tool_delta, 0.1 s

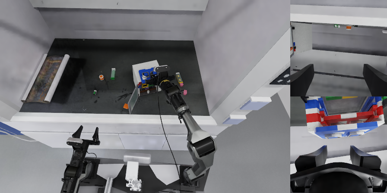R 67 714 569, -29 45 85, -96 -11 -27, 47. L -303 850 291, 13 7 99, -99 7 13, 86. Camera 940, 1 86 51, 100 -1 0

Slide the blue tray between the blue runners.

R505507477492496523499 L500500500500500500500
